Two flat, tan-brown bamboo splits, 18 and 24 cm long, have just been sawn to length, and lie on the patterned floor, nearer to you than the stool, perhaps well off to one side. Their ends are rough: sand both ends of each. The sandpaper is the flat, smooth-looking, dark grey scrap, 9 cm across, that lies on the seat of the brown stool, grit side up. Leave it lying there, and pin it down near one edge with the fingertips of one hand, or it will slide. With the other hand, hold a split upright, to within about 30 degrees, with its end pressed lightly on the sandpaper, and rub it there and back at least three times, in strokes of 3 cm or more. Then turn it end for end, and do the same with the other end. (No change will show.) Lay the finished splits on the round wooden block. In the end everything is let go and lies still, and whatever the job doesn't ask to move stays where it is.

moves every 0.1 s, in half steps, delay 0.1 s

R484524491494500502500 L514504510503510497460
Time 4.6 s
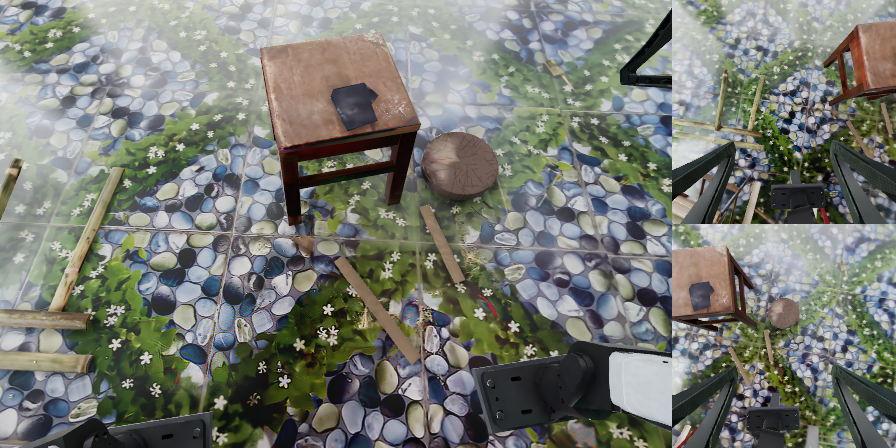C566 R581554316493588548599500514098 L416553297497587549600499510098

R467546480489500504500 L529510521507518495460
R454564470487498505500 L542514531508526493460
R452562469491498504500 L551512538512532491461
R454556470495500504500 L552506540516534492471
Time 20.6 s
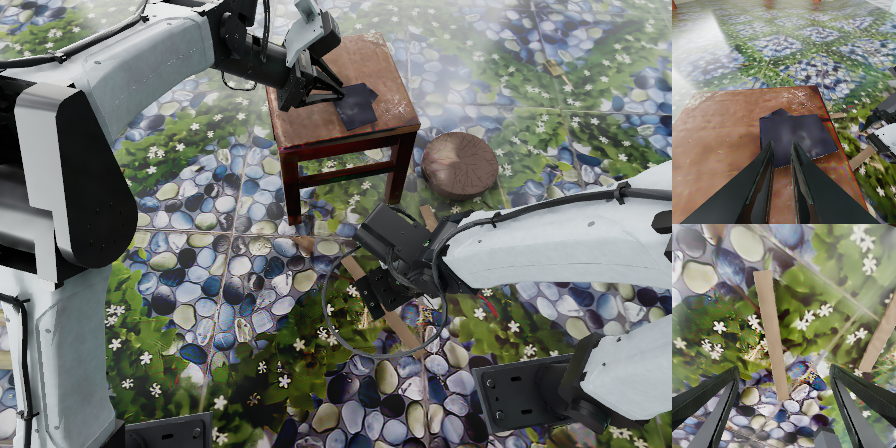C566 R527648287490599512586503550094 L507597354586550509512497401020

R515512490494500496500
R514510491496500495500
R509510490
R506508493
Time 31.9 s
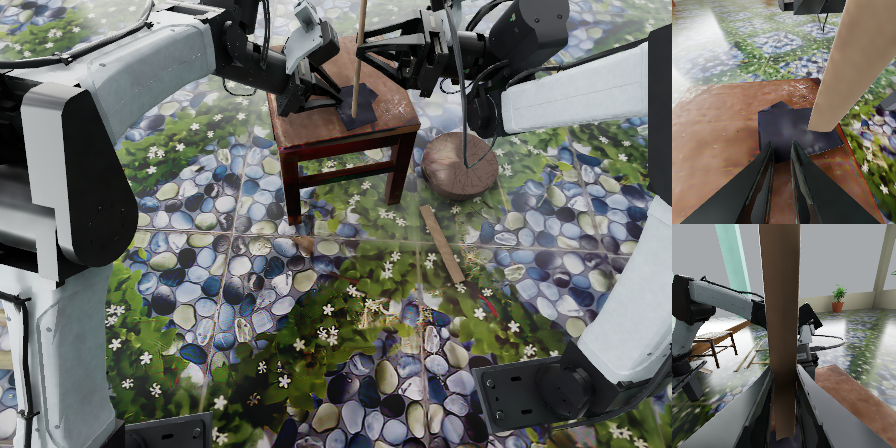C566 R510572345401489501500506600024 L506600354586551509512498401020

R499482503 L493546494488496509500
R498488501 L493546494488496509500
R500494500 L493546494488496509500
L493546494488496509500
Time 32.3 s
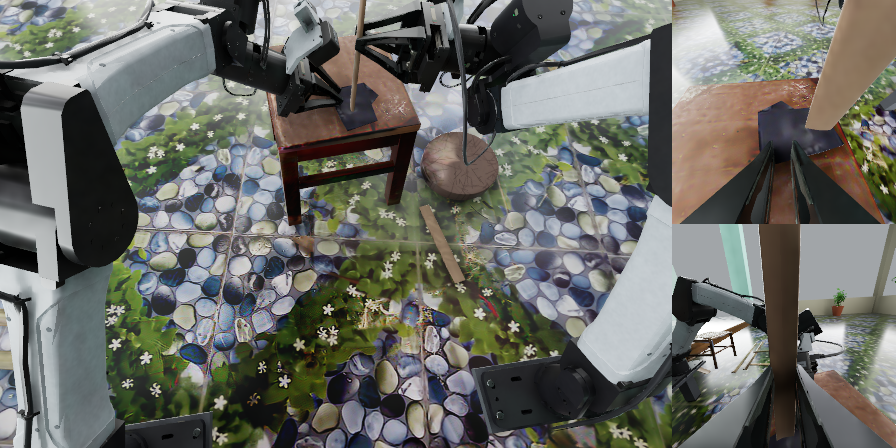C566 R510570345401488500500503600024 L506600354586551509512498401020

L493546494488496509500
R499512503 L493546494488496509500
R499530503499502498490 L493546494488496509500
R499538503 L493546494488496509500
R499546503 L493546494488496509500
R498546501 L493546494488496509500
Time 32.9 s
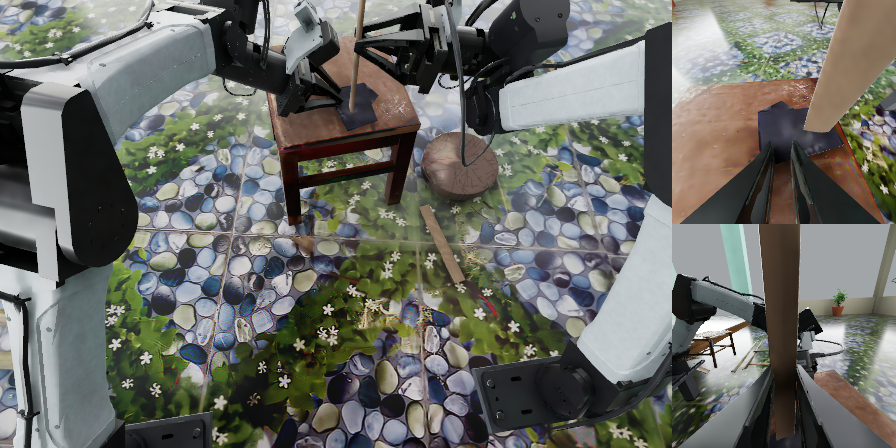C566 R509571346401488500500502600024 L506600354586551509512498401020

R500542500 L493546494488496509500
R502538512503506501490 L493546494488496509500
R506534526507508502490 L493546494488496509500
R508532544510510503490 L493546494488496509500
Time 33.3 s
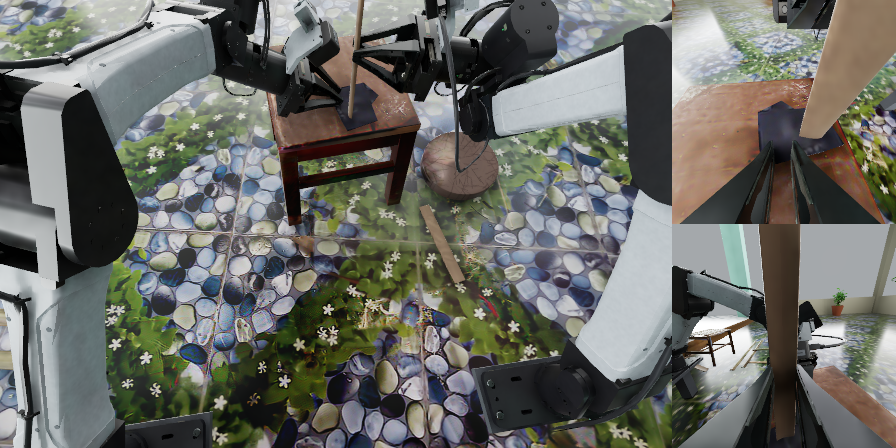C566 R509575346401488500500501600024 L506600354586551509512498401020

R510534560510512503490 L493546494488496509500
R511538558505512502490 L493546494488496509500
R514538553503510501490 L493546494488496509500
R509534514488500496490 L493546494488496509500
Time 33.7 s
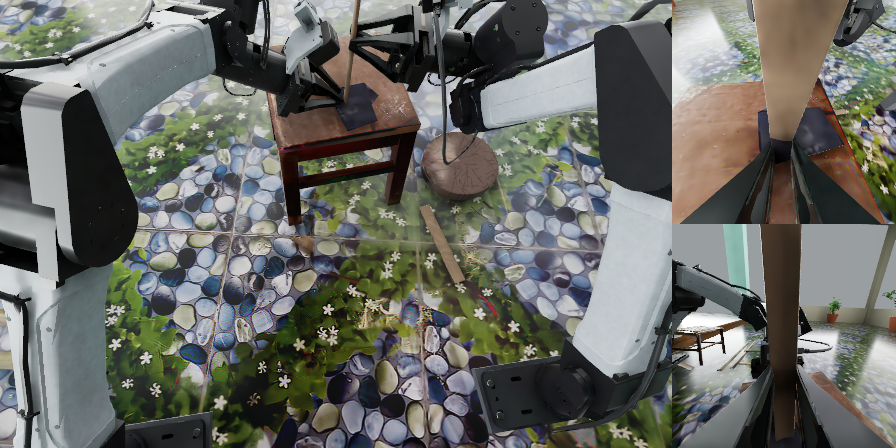C566 R508575352401484502503492600024 L506600354586551509512498401020

R504532481475492490490 L493546494488496509500
R500534449467486487490 L492546495488496509500
R497534424462480484490 L493546494488496509500
R497532424464480484490 L493544494488496509500
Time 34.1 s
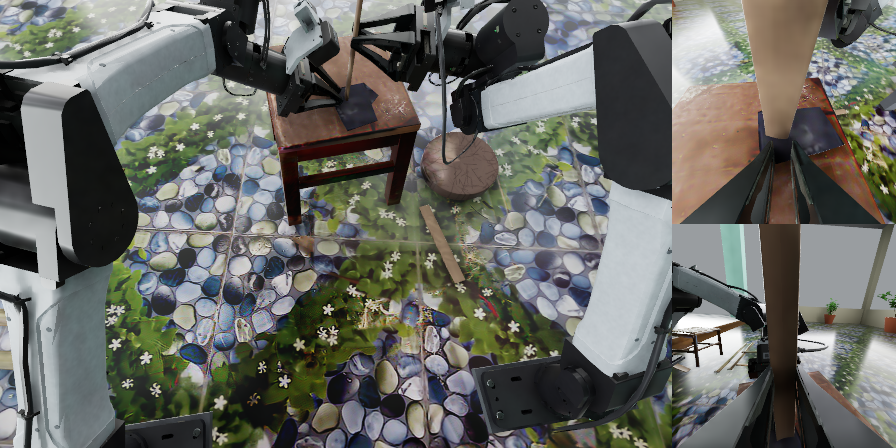C566 R509575351401484503504495600024 L506600354586551509512498401020

R493530430469480486490 L493544494488496509500
R498538471484490491490 L492544495488496509500
R505542509497502497490 L492544495488496509500
R509546541504508500490 L493544494488496509500
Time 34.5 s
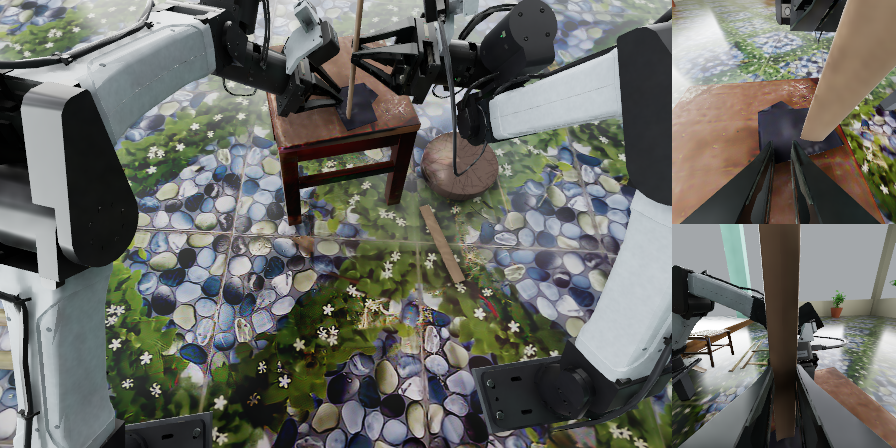C566 R509575345401487501501501600024 L506600354586551509512498401020

R512550566510512503490 L493544494488496509500
R511548569506512500490 L493544494488496509500
R517546562501512497490 L492544495488496509500
R514542520486502492490 L492544495488496509500
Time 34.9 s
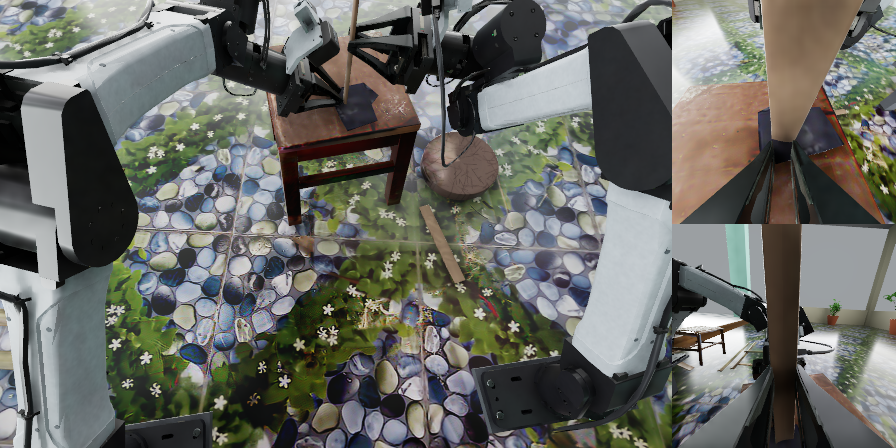C566 R508575352401484501503491600024 L506600354586551509512498401020

R507532485472492487490 L493544494488496509500
R499532451465484486490 L493544494488496509500
R496532427459480483490 L493544494488496509500
R497530424462480484490 L492544495488496509500
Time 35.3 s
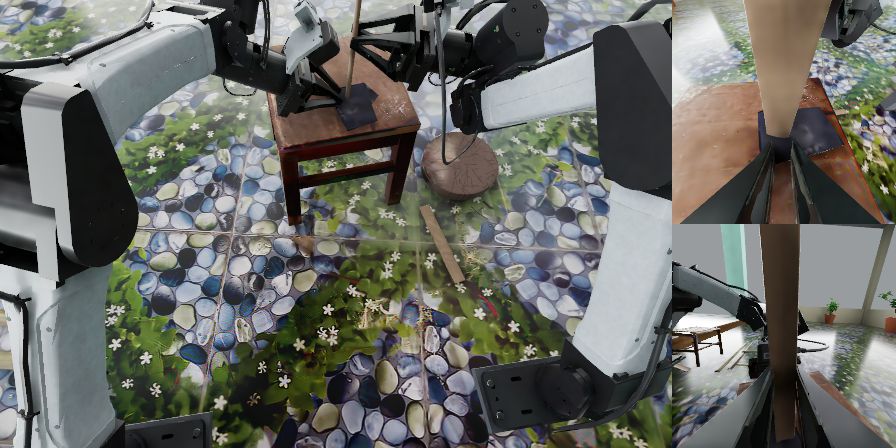C566 R509575351401484503504495600024 L506600354586551509512498401020

R493534430469480486490 L492544495488496509500
R498536473485492493490 L493544494488496509500
R506542511497502497490 L493544494488496509500
R511542541504508500490 L493544494488496509500
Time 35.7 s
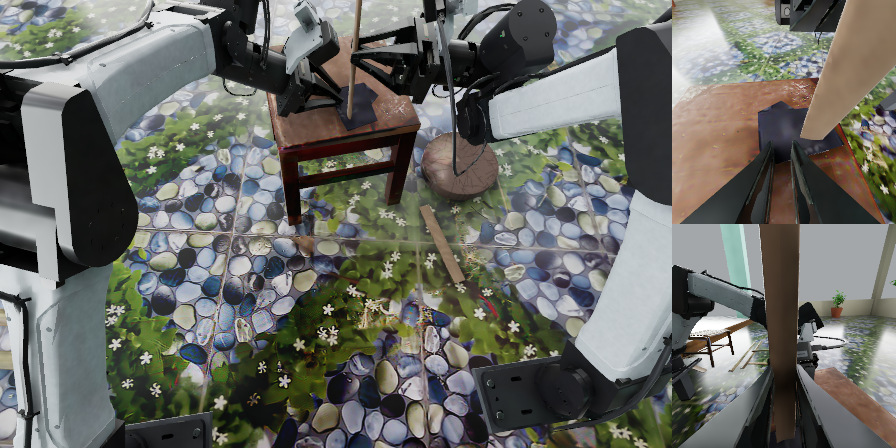C566 R509575345401487501500501600024 L506600354586551509512498401020

R514540565511512502490 L492544495488496509500
R513544568507512502490 L492544495488496509500
R517544562502512499490 L493544494488496509500
R512544519486502492490 L493544494488496509500
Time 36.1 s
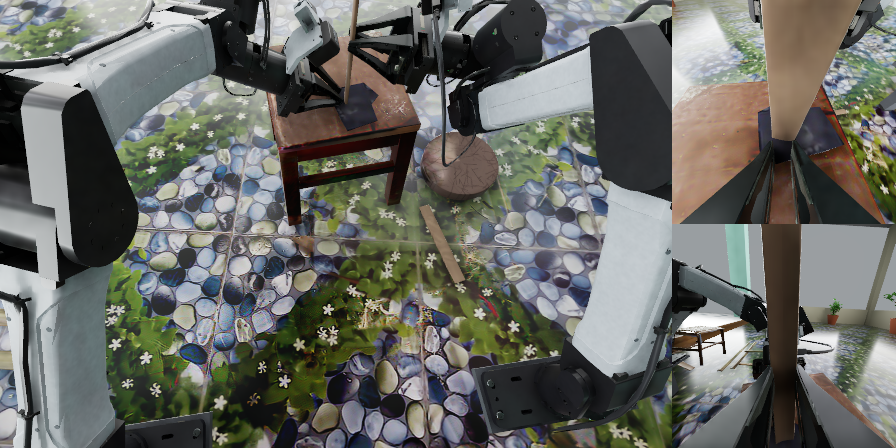C566 R508575352401484501503491600024 L506600354586551509512498401020

R506544483474492488490 L493544494488496509500
R500542451465486486490 L492544495488496509500
R495540425459480483490 L492544495488496509500
R497538424461478483490 L493544494488496509500
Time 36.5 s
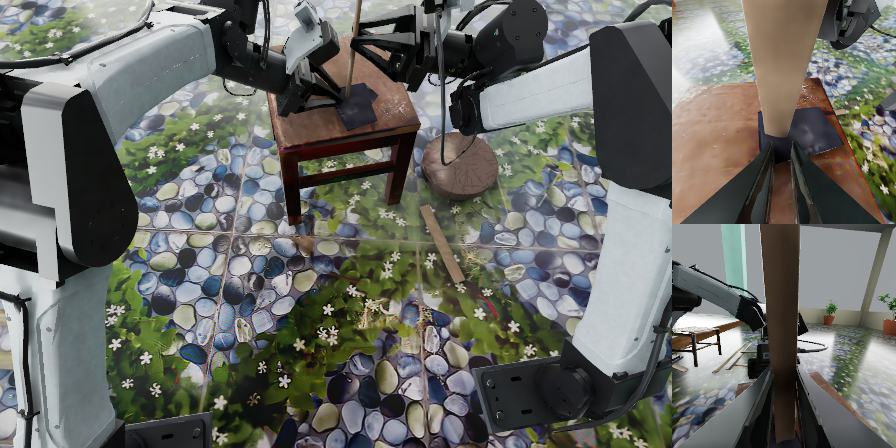C566 R509575350401484504505494600024 L506600354586551509512498401020

R493538430466478483490 L493544494488496509500
R498544471481490490490 L493544494488496509500
R505546509494502496490 L492544495488496509500
R509546540502508499490 L492544495488496509500
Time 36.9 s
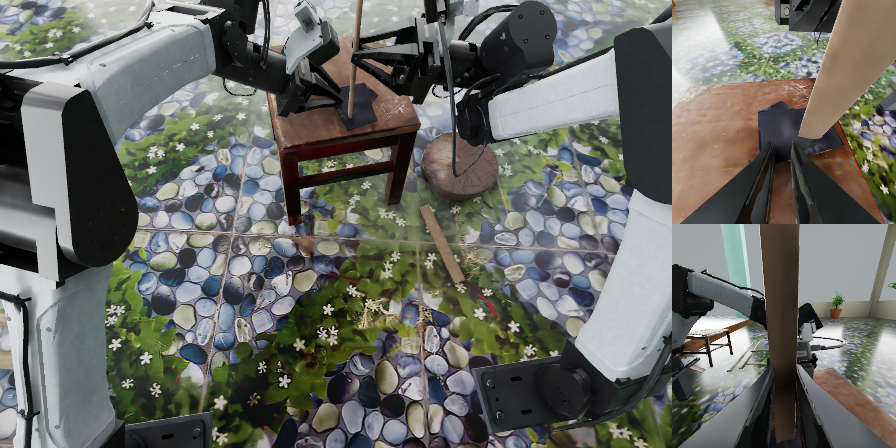C566 R509575346401486501501499600024 L506600354586551509512498401020

R512548564507512502490 L493544494488496509500
R513548568506510500490 L493544494488496509500
R515546561501510497490 L493544494488496509500
R512546519485500493490 L493544494488496509500
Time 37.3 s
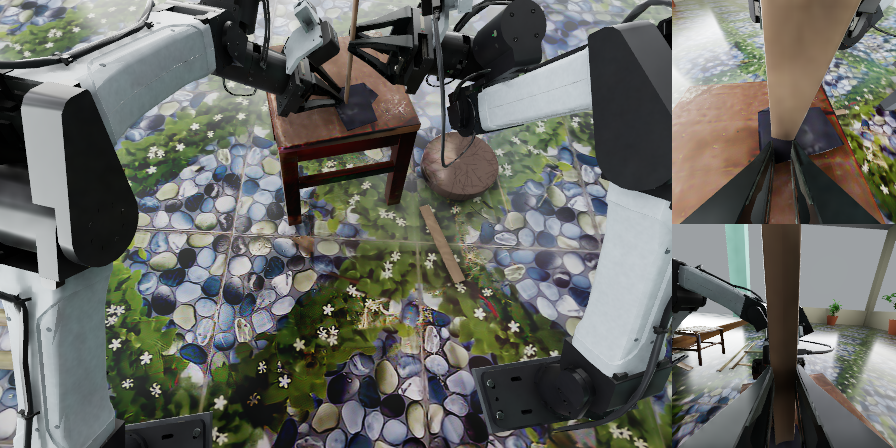C566 R508575352401483501503491600024 L506600354586551509512498401020

R506546483472492487490 L492544495488496509500
R500544455465486486490 L492544495488496509500
R498542439462482484490 L492544495488496509500
R497542435461480483490 L493544494488496509500
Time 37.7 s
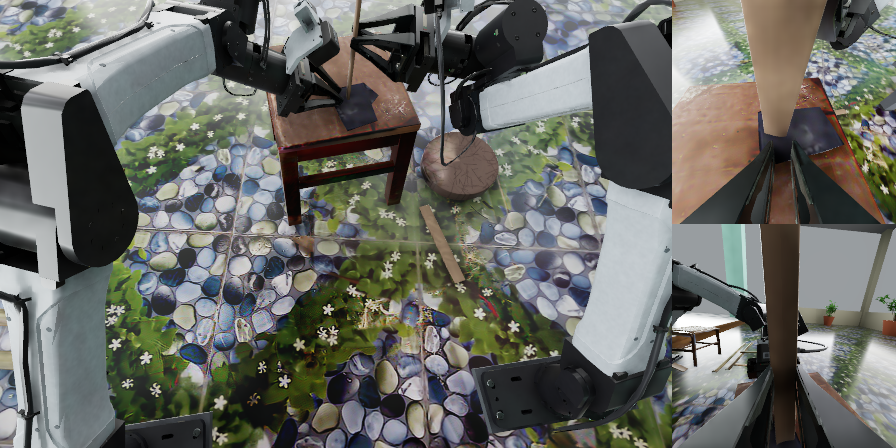C566 R509575352401483504505492600024 L506600354586551509512498401020

R494540438464480484490 L493544494488496509500
R492544441468480484490 L493544494488496509500
R492542450472482487490 L493544494488496509500
R496542467477488490490 L492544495488496509500
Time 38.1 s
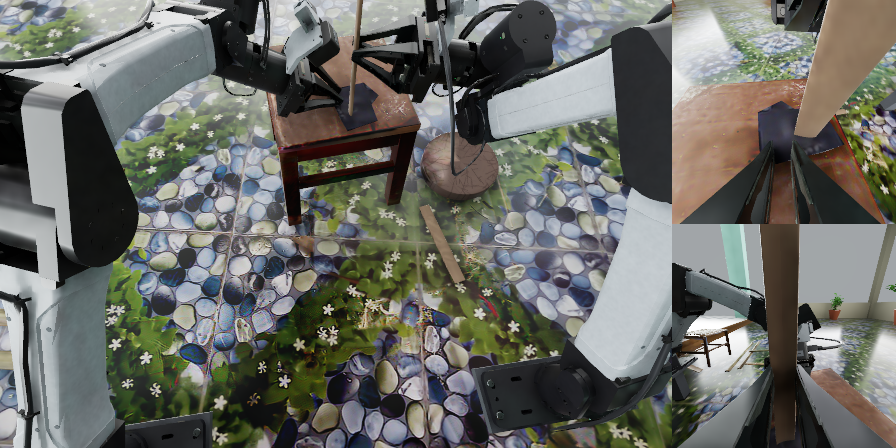C566 R509575346401486501502499600024 L506600354586551509512498401020

R499542481482492492490 L492544495488496509500
R500542489485494493490 L492544495488496509500
R502544495487496494490 L493544494488496509500
R503544501490500495490 L493544494488496509500
R503546503492500495490 L493544494488496509500
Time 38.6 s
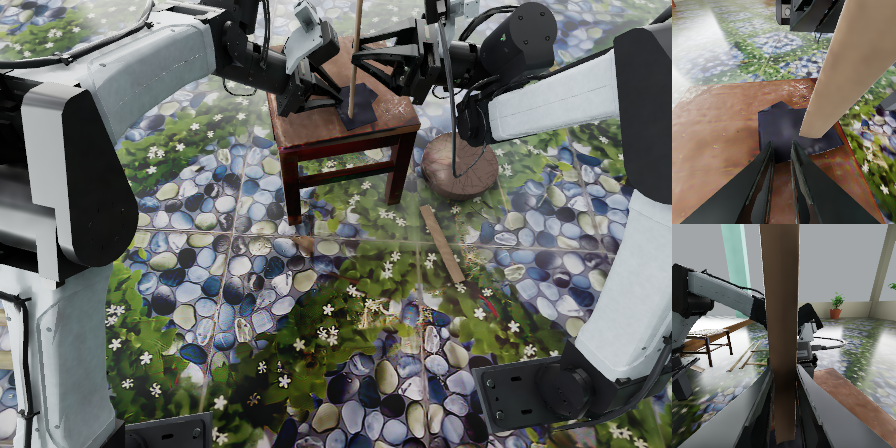C566 R509575345401486501501499600024 L506600354586551509512498401020

R503546503492500495490 L493544494488496509500
R503546503490500495490 L492544495488496509500
R503546503490500495490 L492544495488496509500
R503544503489500493490 L493544494488496509500
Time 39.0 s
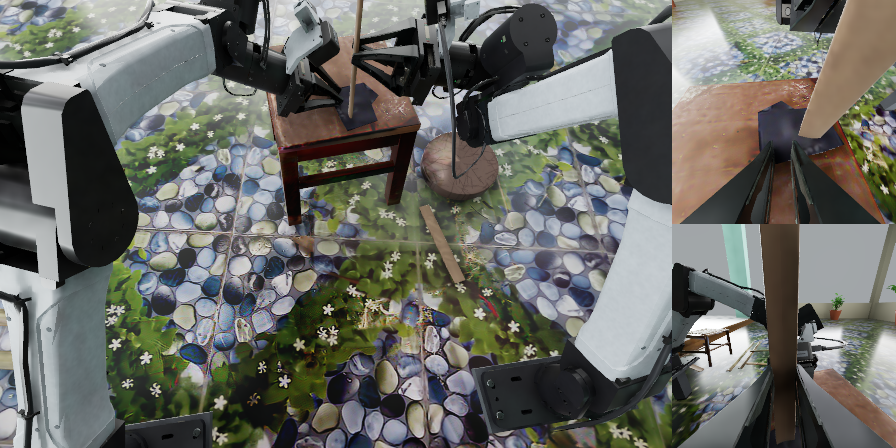C566 R509575345401486501501498600024 L506600354586551509512498401020

R500500500500500500490 L493544494488496509500
L493544494488496509500
L492544495488496509500
L492544495488496509500
L493544494488496509500
L493544494488496509500
L493544494488496509500
L492544495488496509500
L492544495488496509500
L493544494488496509500
L493544494488496509500
L493544494488496509500
R516488498493504498490 L492544495488496509500
R533476496485506499490 L492544495488496509500
R550478492443508496490 L492544495488496509500
R563480487403508492490 L493544494488496509500
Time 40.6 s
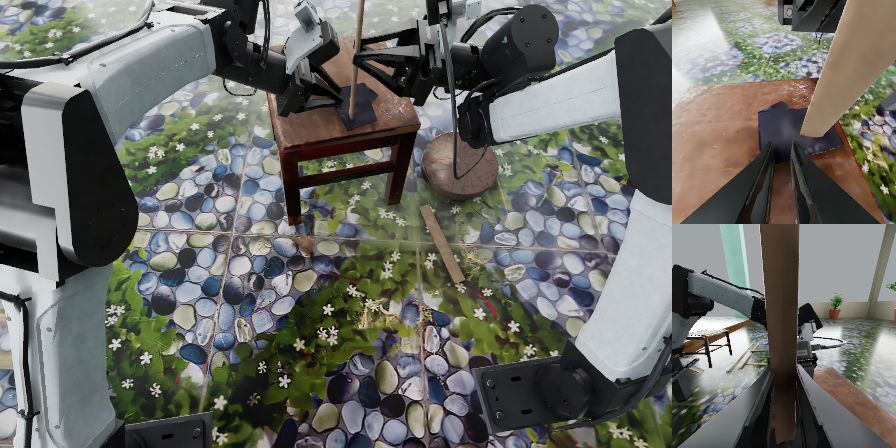C566 R511575345401486504503505600024 L506600354586551509512498401020

R563484487375508492490 L493544494488496509500
R554488486361506495490 L493544494488496509500
R542496486354504498490 L493544494488496509500
R535506485346502501490 L492544495488496509500
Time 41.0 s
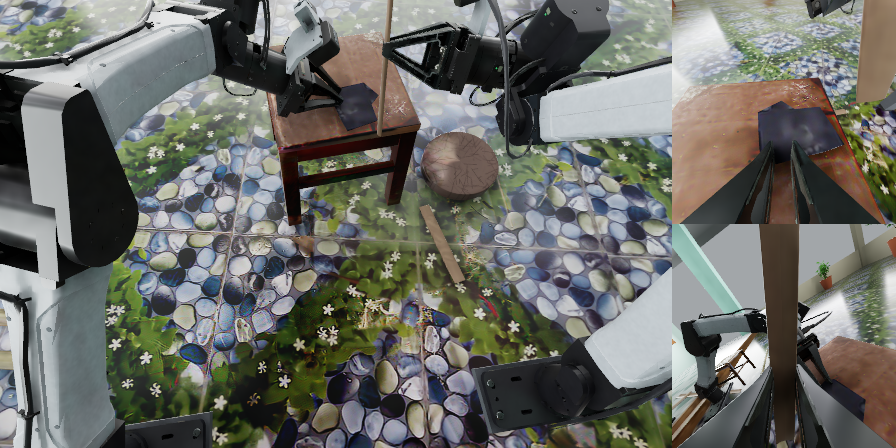C566 R519572345401495514509555583024 L506600354586551509512498401020

R527502486342502502490 L492544495488496509500
R521490488343502504490 L492544495488496509500
R511470489348500504490 L493544494488496509500
R506456487350500506490 L493544494488496509500
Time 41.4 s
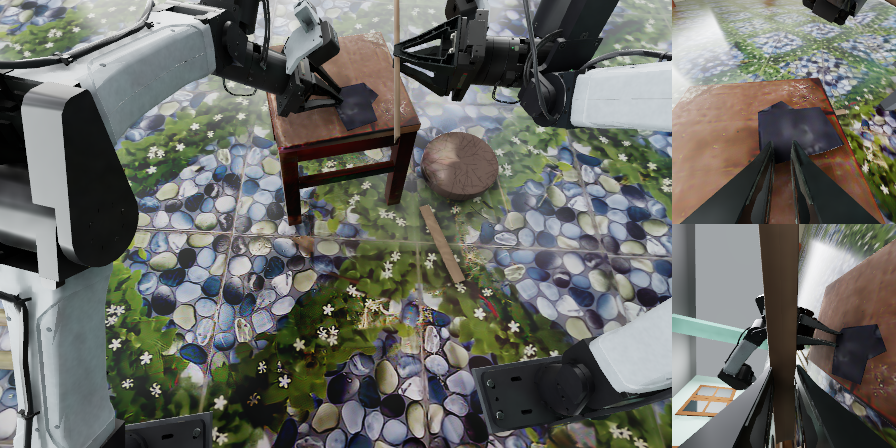C566 R522575346402507517511597520024 L506600354586551509512498401020

R496452484350498506490 L493544494488496509500
R491454482348496504490 L492544495488496509500
R481460484346494505490 L492544495488496509500
R475478484339492504490 L493544494488496509500
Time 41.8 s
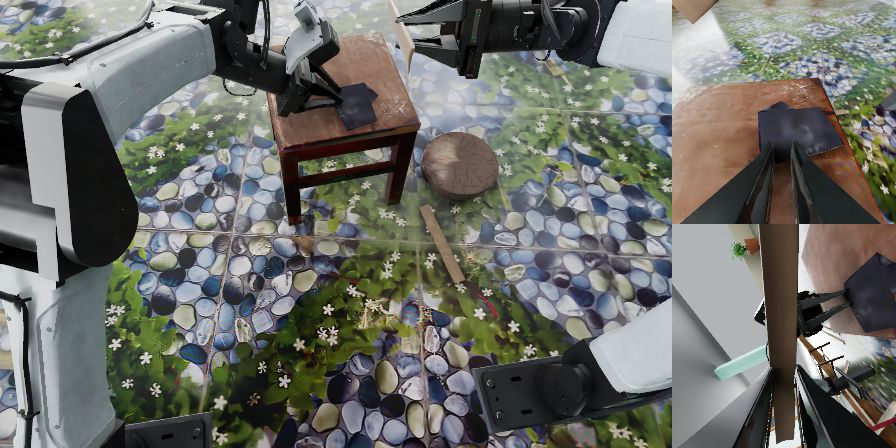C566 R522568349402516511509588453024 L506600354586551509512498401020

R466494479334490501490 L493544494488496509500
R461494476334490501490 L493544494488496509500
R458498473365488500490 L492544495488496509500
R455504472396488501490 L492544495488496509500
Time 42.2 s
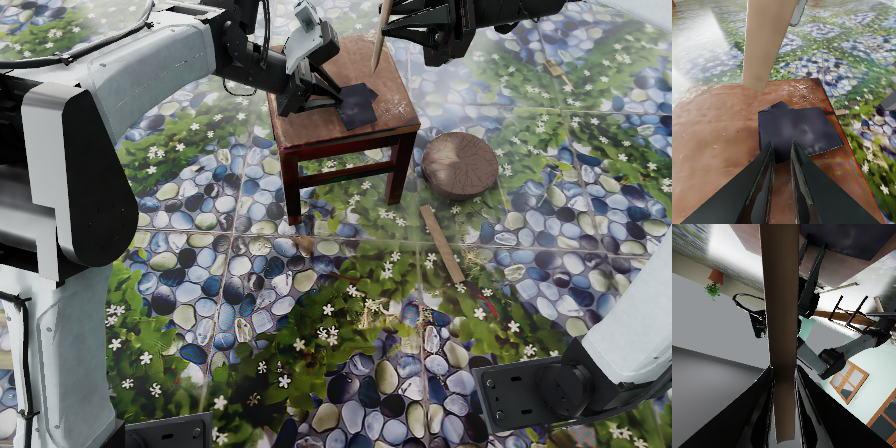C566 R516569352402520496511534406024 L506600354586551509512498401020

R469498473433490504490 L493544494488496509500
R484490476460492507490 L493544494488496509500
R498478484479496508490 L493544494488496509500
R503472490489496511490 L492544495488496509500
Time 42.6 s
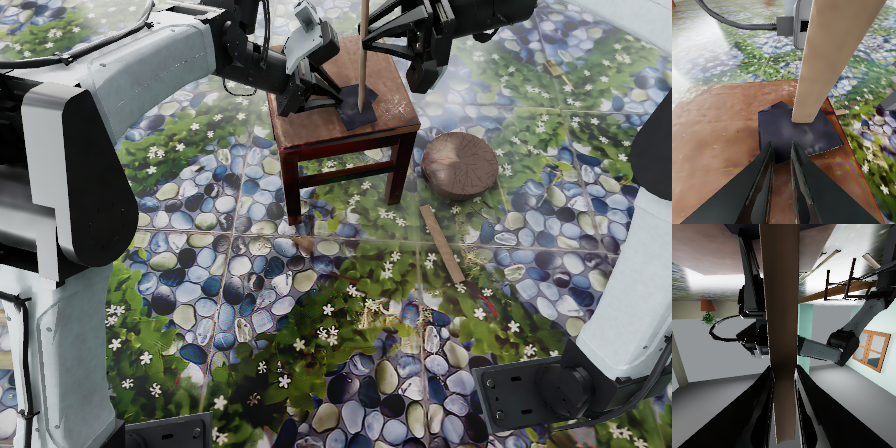C566 R511573349403519486514501401024 L506600354586551509512498401020

R502474493493496511490 L492544495488496509500
R502474493495496510490 L493544494488496509500
R502478495497498508490 L493544494488496509500
R503486497498498505490 L493544494488496509500
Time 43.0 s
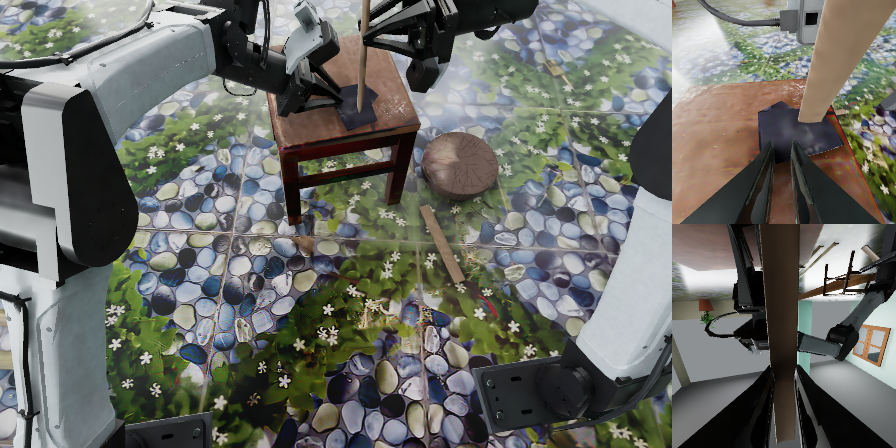C566 R511571348403516485515498401024 L506600354586551509512498401020

R501492497 L493544494488496509500
R499496498 L492544495488496509500
L492544495488496509500
L492544495488496509500
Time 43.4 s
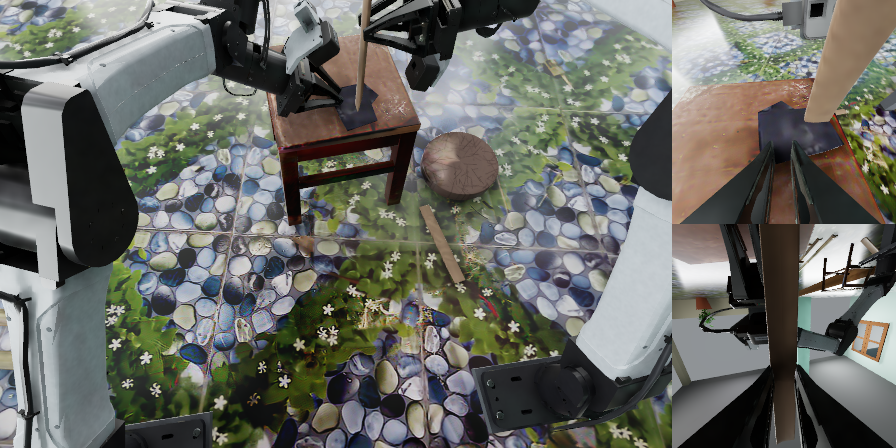C566 R511569348402514484516497401024 L506600354586551509512498401020

L493544494488496509500
L493544494488496509500
L493544494488496509500
L492544495488496509500
L492544495488496509500
L493544494488496509500
R502504499 L493544494488496509500
R502504499 L493544494488496509500
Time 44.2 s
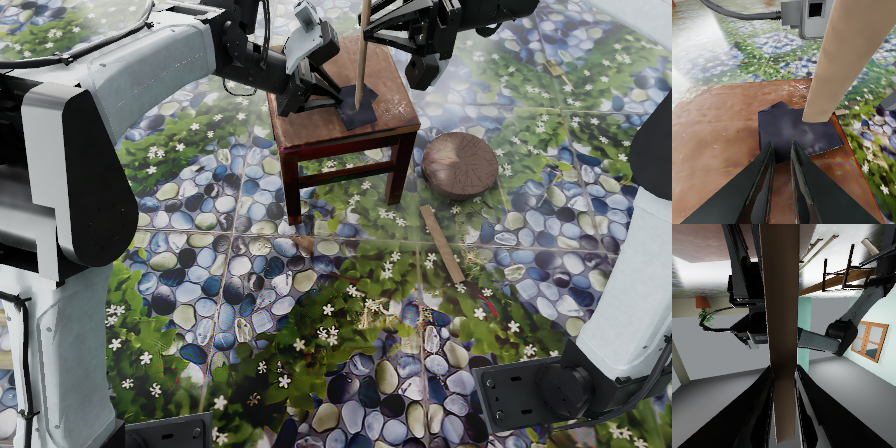C566 R511569348402514484516498401024 L506600354586551509512498401020

L492544495488496509500
L492544495488496509500
R500518500496502500490 L493544494488496509500
R499536498 L493544494488496509500
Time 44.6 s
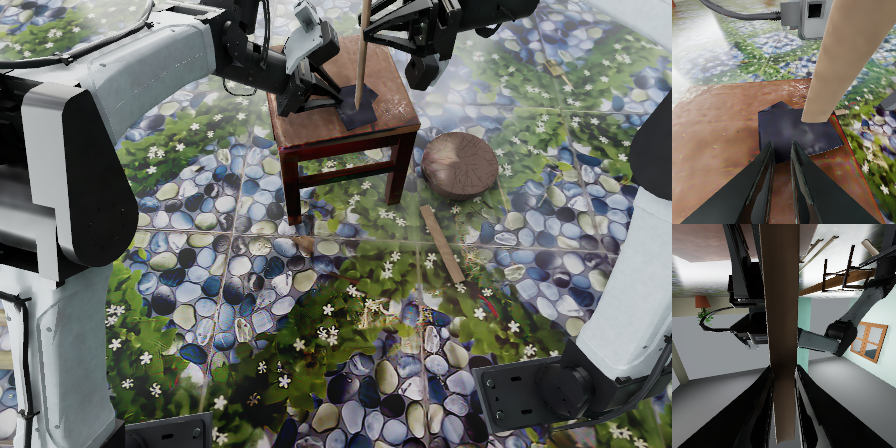C566 R511570348402514484516498401024 L506600354586551509512498401020

R500534500 L493544494488496509500
R501512502 L492544495488496509500
R499514503503502492490 L492544495488496509500
R497518503503504490490 L493544494488496509500
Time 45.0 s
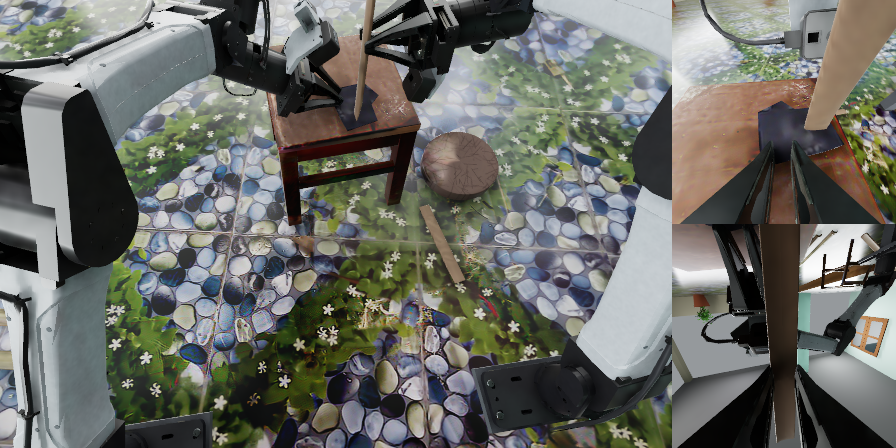C566 R512573347402510483517496401024 L506600354586551509512498401020

R494518517509504490490 L493544494488496509500
R491518533514504492490 L493544494488496509500
R488518554521506492490 L492544495488496509500
R487522571526506494490 L492544495488496509500
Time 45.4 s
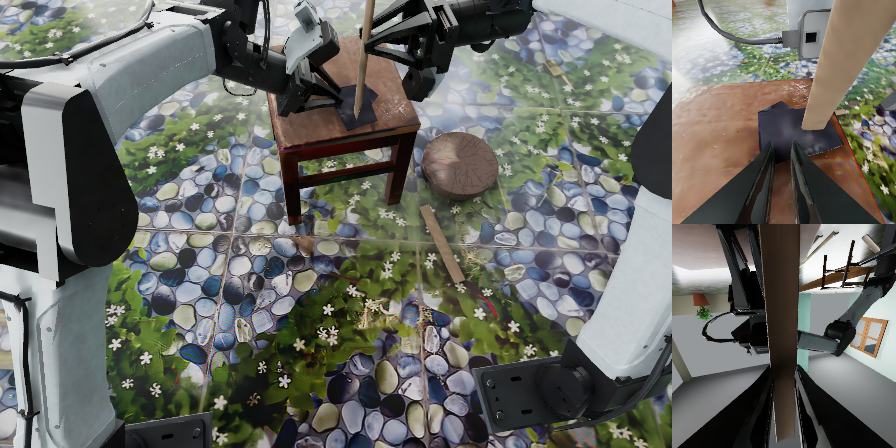C566 R511573349402510483517498401024 L506600354586551509512498401020

R486522570524506495490 L493544494488496509500
R487520563519504495490 L493544494488496509500
R498516524502504493490 L493544494488496509500
R507510489484504491490 L492546495488496509500
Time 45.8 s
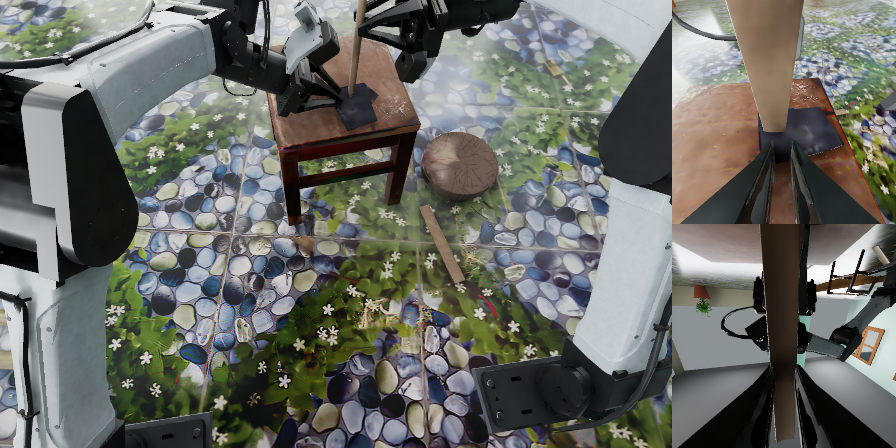C566 R510574357402510485516507402024 L506600354586551509512498401020

R514512452469504491490 L492544495488496509500
R515510428459502488490 L493544494488496509500
R512510429460502485490 L493544494488496509500
R507512440467502487490 L493544494488496509500
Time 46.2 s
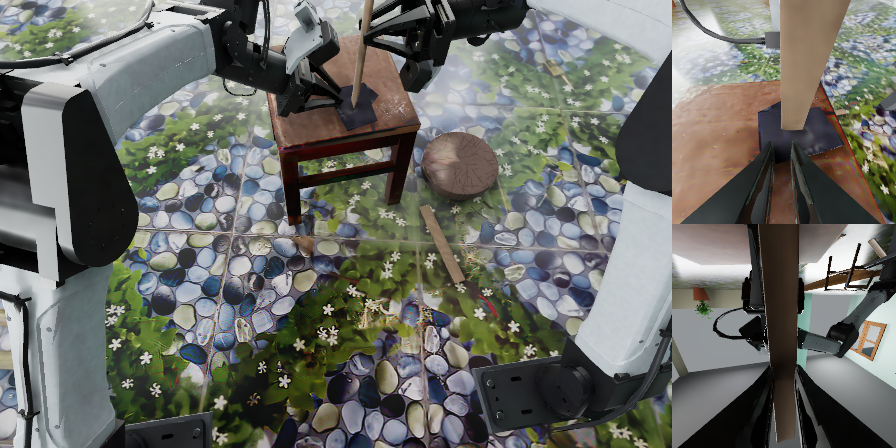C566 R512574351402509484516500401024 L506600354586551509512498401020

R498514479489502489490 L492544495488496509500
R490516512508504488490 L492544495488496509500
R483516551522504491490 L493544494488496509500
R478518577531504492490 L493544494488496509500
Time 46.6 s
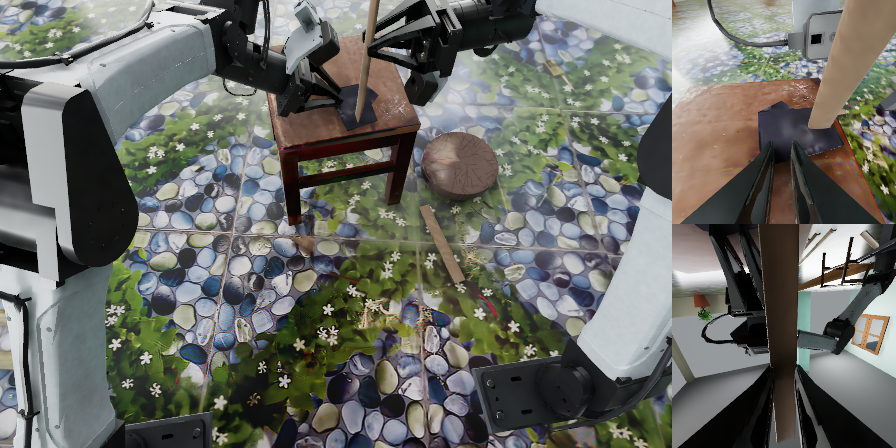C566 R512574347402510483516495401024 L506600354586551509512498401020

R481518580530504495490 L493544494488496509500
R484522566524504495490 L492544495488496509500
R497520520502504493490 L492544495488496509500
R503516486485504493490 L493544494488496509500
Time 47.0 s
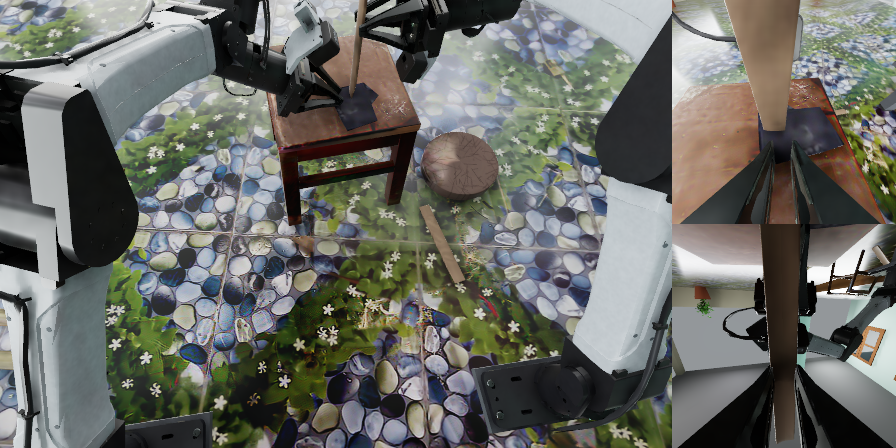C566 R510574357402511485516506401024 L506600354586551509512498401020

R510514453471502492490 L493544494488496509500
R512514431461502487490 L493544494488496509500
R508510431460502485490 L492544495488496509500
R506508438466502485490 L492544495488496509500
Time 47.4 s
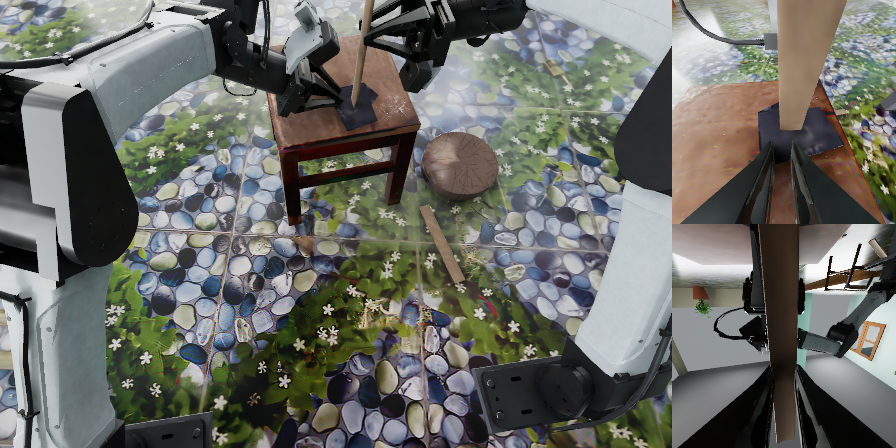C566 R512574351402509484516501401024 L506600354586551509512498401020

R496508478489502487490 L493544494488496509500
R489510515508504488490 L493544494488496509500
R482512549522504491490 L493544494488496509500
R479512574531504492490 L492544495488496509500
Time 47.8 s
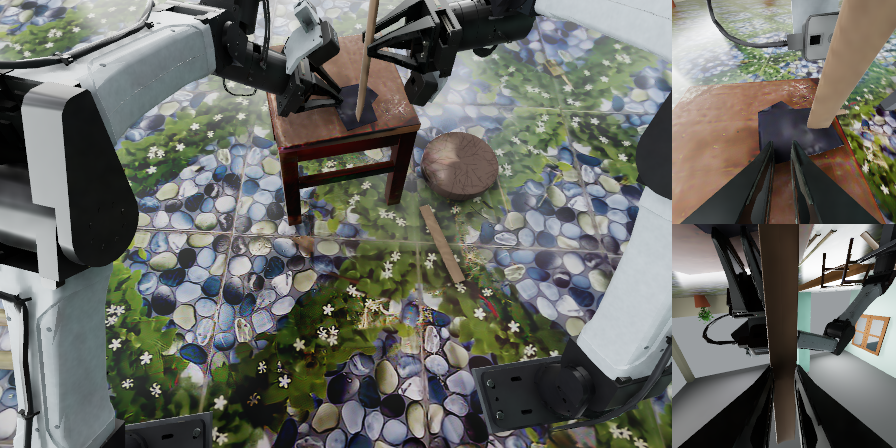C566 R512574347402510484516495401024 L506600354586551509512498401020

R480512578528504496490 L492544495488496509500
R484514566525504497490 L492544495488496509500
R496508519500502496490 L493544494488496509500
R503502486485502493490 L493544494488496509500
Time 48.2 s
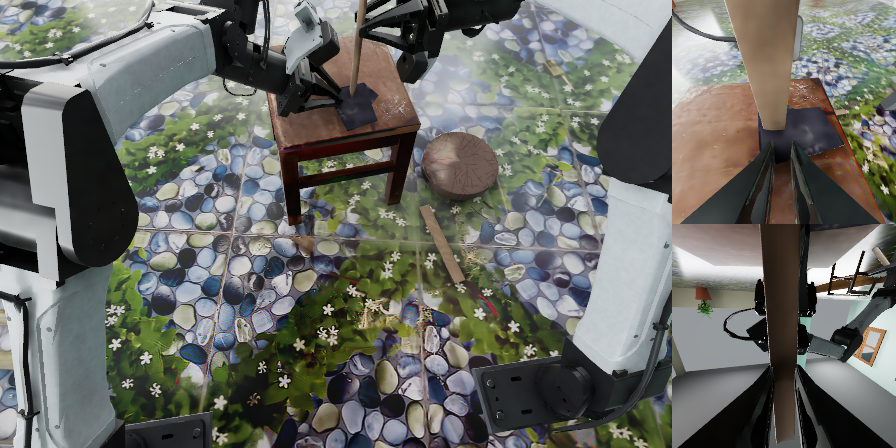C566 R510574357402511485516506401024 L506600354586551509512498401020

R510504453471502492490 L493544494488496509500
R513504429462502491490 L492544495488496509500
R512504425462502489490 L492544495488496509500
R508502437468502489490 L493544494488496509500
